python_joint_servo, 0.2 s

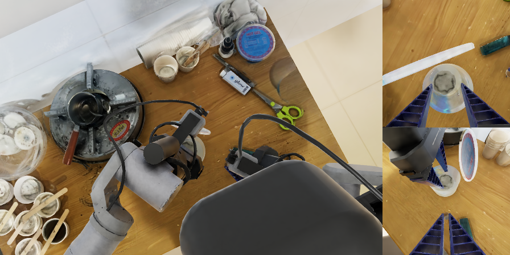R joints 16 -52 48 -141 7 44 -64, 198 -92 75, 54 47 -70, 65 -76 0, 10. L joints -27 22 -46 -112 30 83 88, 269 -24 45, 14 -38 -91, -88 -48 7, 52. Camera 147 25 1113, 15 -8 -99, -44 -90 0
right.servo_j([0.272, -0.915, 0.832, -2.455, 0.119, 0.761, -1.115])
right.gripper.move(0.010)
left.servo_j([-0.470, 0.389, -0.806, -1.962, 0.532, 1.452, 1.544])
left.gripper.move(0.052)

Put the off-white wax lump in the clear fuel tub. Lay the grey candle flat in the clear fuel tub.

right.gripper.move(0.005)
left.servo_j([-0.477, 0.396, -0.791, -2.006, 0.546, 1.499, 1.527])
left.gripper.move(0.051)
